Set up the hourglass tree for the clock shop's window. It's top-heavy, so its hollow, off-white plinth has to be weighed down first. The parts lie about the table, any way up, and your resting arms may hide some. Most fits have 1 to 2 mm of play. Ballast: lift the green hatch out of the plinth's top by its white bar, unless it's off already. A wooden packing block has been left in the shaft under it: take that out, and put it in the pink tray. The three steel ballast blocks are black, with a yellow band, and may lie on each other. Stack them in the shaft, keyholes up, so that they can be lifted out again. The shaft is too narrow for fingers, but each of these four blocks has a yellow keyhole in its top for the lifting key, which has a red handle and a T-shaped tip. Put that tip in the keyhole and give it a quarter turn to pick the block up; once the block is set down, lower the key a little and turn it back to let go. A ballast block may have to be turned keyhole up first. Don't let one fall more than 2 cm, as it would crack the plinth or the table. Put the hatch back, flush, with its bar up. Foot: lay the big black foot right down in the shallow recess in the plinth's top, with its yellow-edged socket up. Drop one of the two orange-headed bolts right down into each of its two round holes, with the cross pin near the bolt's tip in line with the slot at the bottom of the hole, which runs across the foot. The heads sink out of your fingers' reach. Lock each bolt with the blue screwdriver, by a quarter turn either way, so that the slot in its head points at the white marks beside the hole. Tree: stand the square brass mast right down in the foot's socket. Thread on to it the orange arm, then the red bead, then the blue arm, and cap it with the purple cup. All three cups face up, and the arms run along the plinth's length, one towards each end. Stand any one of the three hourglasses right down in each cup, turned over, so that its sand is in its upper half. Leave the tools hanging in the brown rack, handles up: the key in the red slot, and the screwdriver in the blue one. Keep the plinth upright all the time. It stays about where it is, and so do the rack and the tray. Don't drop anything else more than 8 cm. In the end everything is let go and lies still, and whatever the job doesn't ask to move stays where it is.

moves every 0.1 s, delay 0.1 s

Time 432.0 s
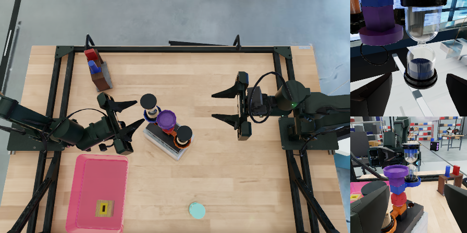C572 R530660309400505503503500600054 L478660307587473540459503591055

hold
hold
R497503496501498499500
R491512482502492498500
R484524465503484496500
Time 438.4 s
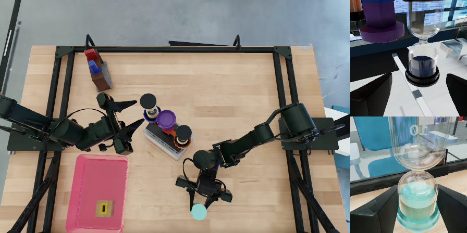C572 R524718236472526408404498529034 L478660307587472541459503591055

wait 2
L502506492506503504500
L505518472519510511500
L505530455530517516500
L502528460527516513500
L500515481513508506500
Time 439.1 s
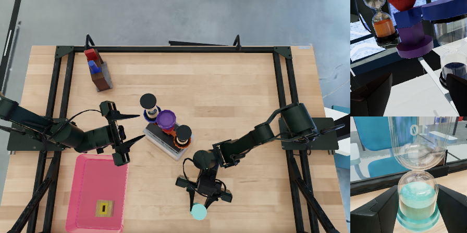C572 R523717236472526408404498529034 L480667296596478519475473593055

L500503496503502502500
hold
hold
hold
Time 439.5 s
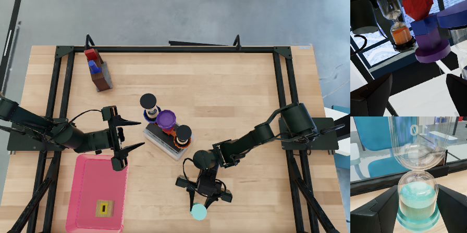C572 R523717236472526408404498529034 L480670293597481513481465592055

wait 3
L501500499
L502500499502499501500
L505500498506498503500
L509500497510498504500
L511499496513498505500
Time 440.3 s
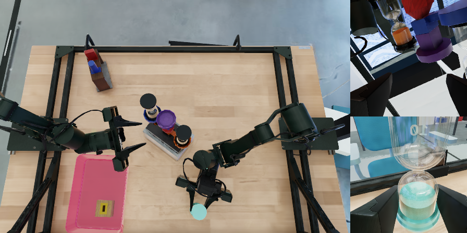C572 R523717236472526408404498529034 L481669292598483514480461590055

L513499495515497507500
L515498494517497509500
L516497495520497510500
L516496495522497510500
